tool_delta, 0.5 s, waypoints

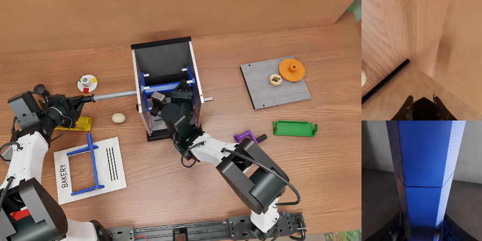R 4 788 403, 10 20 98, -3 -98 20, 29. L -334 788 353, 38 56 73, -11 -76 64, 18. Camera 947, -1 94 34, 100 1 0

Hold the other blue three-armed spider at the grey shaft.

R500500500500500500471 L468498515501498499493
